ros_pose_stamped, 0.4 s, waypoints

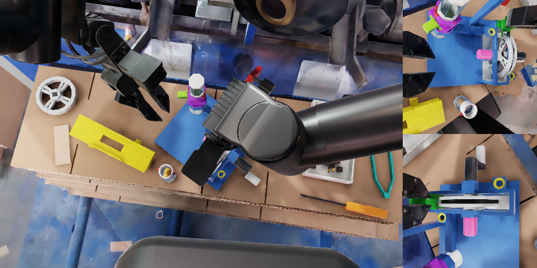R 369 -33 47, 25 -15 -96, 47 88 -1, 9. L 371 153 38, -23 -41 -88, -88 48 0, 20. Camera 148 24 773, 25 4 -97, 16 -99 0
right_pose: {position: {x: 0.3689, y: -0.0330, z: 0.0470}, orientation: {x: 0.240, y: 0.960, z: -0.043, w: 0.141}}
right_gripper: {position: 0.0086}
left_pose: {position: {x: 0.3711, y: 0.1531, z: 0.0384}, orientation: {x: 0.494, y: -0.835, z: 0.121, w: 0.209}}
left_gripper: {position: 0.0201}

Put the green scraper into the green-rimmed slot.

right_pose: {position: {x: 0.3709, y: -0.0341, z: 0.0436}, orientation: {x: 0.244, y: 0.962, z: -0.035, w: 0.114}}
right_gripper: {position: 0.0000}
left_pose: {position: {x: 0.3712, y: 0.1531, z: 0.0378}, orientation: {x: 0.495, y: -0.835, z: 0.122, w: 0.209}}
